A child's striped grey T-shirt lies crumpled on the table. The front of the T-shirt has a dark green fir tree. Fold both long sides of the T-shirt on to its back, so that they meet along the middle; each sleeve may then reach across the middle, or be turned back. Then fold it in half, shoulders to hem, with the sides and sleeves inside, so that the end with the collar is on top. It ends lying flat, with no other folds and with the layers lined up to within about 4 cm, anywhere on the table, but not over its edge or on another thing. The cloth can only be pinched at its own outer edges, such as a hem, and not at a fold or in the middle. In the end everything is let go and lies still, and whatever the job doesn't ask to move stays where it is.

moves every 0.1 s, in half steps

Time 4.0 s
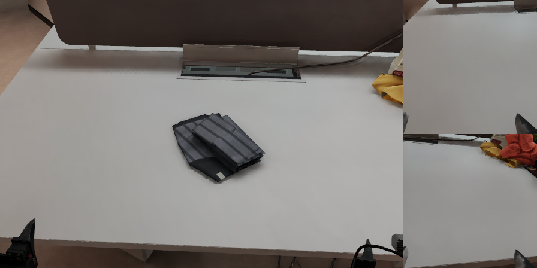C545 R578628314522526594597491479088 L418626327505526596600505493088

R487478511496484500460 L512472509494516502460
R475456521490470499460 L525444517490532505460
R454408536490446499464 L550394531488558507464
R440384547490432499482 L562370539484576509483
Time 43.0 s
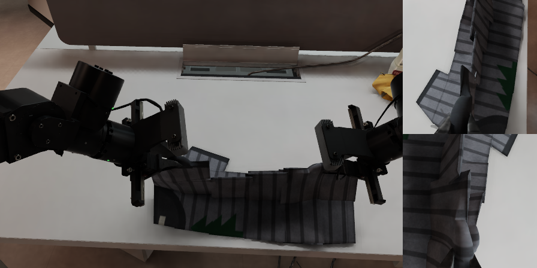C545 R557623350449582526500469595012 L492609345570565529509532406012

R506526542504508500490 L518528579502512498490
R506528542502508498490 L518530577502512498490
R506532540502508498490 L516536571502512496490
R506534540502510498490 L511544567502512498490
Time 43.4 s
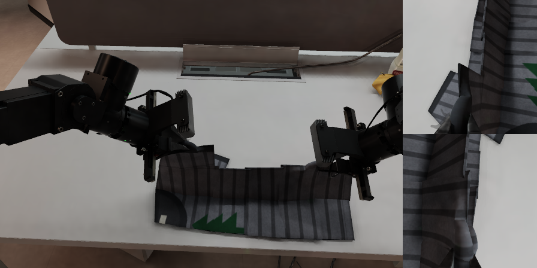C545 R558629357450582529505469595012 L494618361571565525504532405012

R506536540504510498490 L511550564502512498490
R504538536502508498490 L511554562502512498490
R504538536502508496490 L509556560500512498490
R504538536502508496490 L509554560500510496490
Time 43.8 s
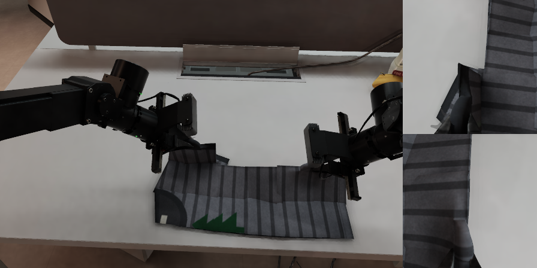C545 R558638362451582531508469595012 L496630374572566521499532405012

R500534548502508498490 L499550562502508496490
R499530556502506498490 L493548564502506498490
R493524564 L486542569
R491522567 L481542567498502498490
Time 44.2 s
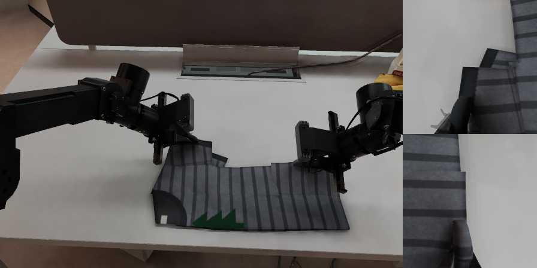C545 R557644372452582531510470595012 L494640388573565522499533406012

R488520575500500498490 L473534565498500498490
R484516581494500498490 L469526568498498498490
R484512569490498499490 L473512559498496498490
R483510553488498499490 L476506547
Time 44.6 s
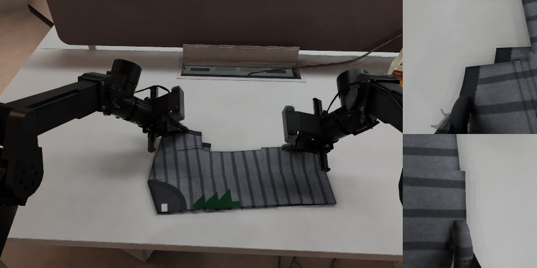C545 R554648387451582528508472596012 L488645403572565525503533406012

R488508537488500499490 L484502531496498498490
R493506524490500497490 L489502517
R499504510494500496490 L496500504
L500498496
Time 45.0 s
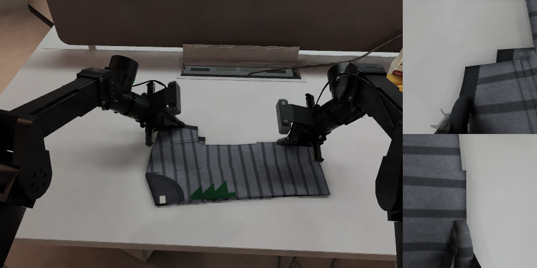C545 R552649392451584523508477597012 L486646407572565525504532405012

L502496494
R502496504 L502494494
R502498504 L502496494
L502496496
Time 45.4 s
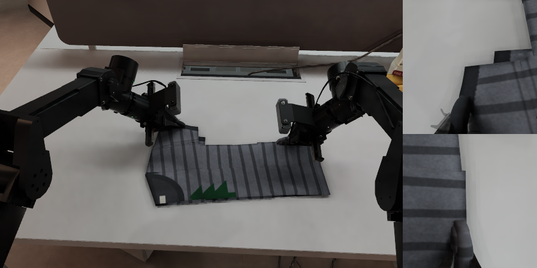C545 R552649392451584523507477597012 L486646407572565524503532405012

L500496498
hold
hold
hold
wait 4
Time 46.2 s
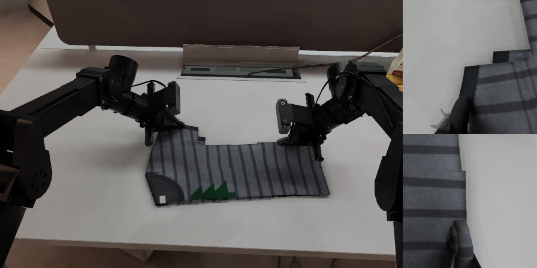C545 R552649392452584523507477597012 L486646406573565524503531405012

R500498500500500500523
R500500500500502500523
R500500498500500500516
hold
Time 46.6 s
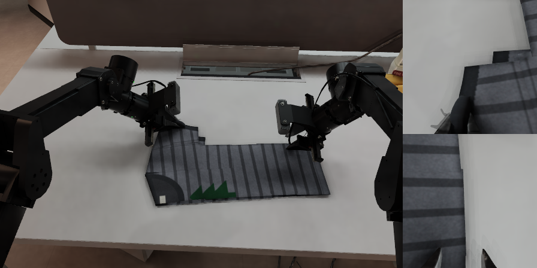C545 R552649392452584523508478597032 L486646406573565524503531405012

hold
hold
hold
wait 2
R500486498
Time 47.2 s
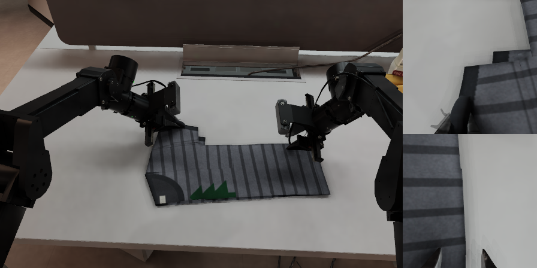C545 R552649392452584523508478597032 L486646406573565524503531405012

R500474494
R500478496
R500488498
hold
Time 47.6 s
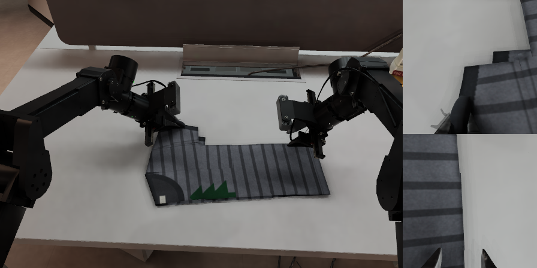C545 R552646391452584524508477597032 L486646406573565524503531405012

hold
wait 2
R488502501
R478502501
R474502501
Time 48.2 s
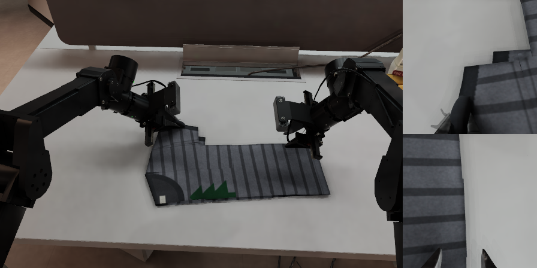C545 R550646391452585523507478597032 L486646406573565524503531405012

R478502503
R486500505
R488502505
R484502503
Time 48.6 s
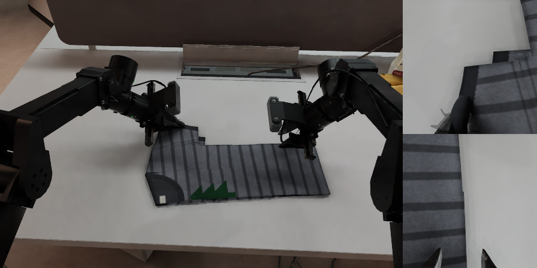C545 R547647391452585523507478597032 L486646406573565524503531405012

R482500503
R488500505
R498500504
R502500504
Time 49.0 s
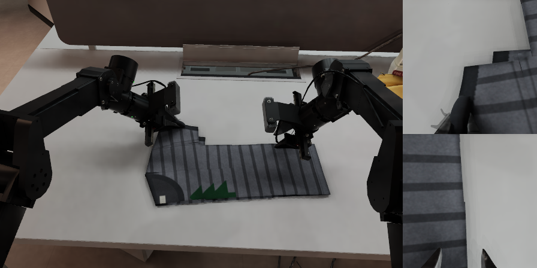C545 R545647391452585523507478597032 L486646406573565524503531405012

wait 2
R500506502
R500512502
R500510502
R500510502
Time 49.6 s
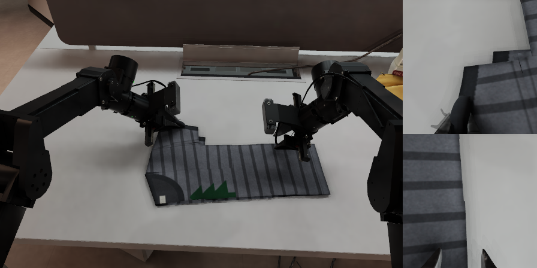C545 R545648391452585523507477597032 L486646406573565524503531405012

R500516502
R500514502
R500514502
R502518500
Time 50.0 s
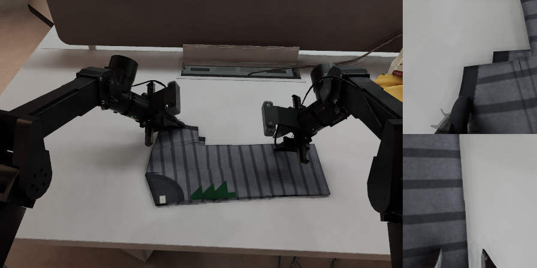C545 R545650391452584524507476597032 L486646406573565524503531405012

R502516500
R500500500500500500500
hold
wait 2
R500498500
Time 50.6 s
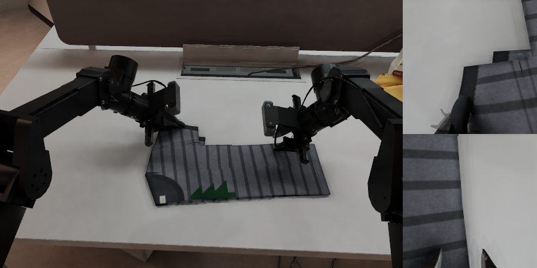C545 R545650391451584524507476597032 L486646406573565524503531405012

R500492500
R500494500
hold
hold
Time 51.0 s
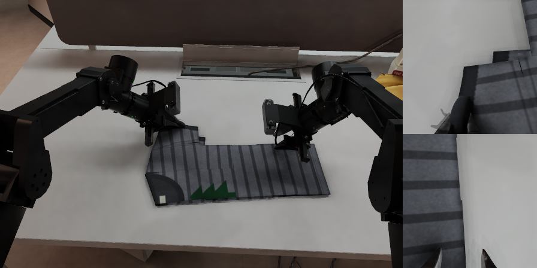C545 R545648391452584524507476597032 L486646406573565524503531405012

hold
hold
R500502500500500502468
R500502500500500502468
R498502500500500502482
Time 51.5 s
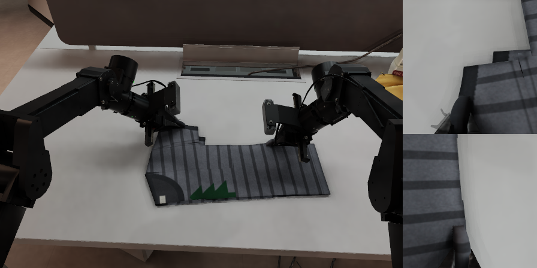C545 R545649391452584524507476597011 L486646406573565524503531405012

R498500500500500502490
R498500500500500502490
R498500500500500502490
hold
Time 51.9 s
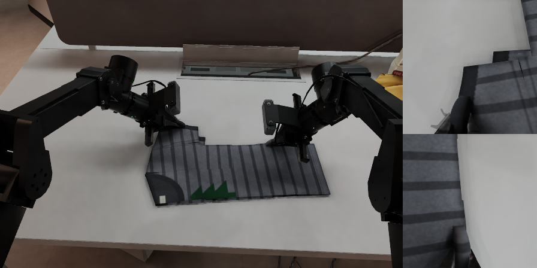C545 R545649391451584524507476597011 L486646406573565524503531405012

hold
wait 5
R500490502504498498490 L502482494
R498480504506498498490 L501466488500496500490
R498462506512498497490 L499440480500494500490
